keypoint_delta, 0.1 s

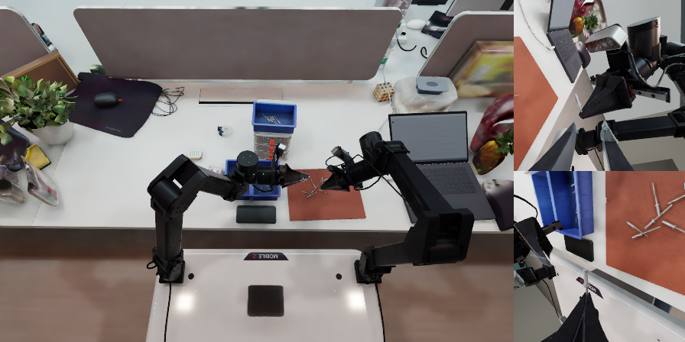R 216 786 386, -67 74 0, 74 67 -3, 1. L 149 767 409, 100 2 -2, 1 -96 -28, 22. Camera 937, 0 87 49, 100 0 0

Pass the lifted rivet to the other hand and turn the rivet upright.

R505486495484481499474478499 L519499502500494513499506489
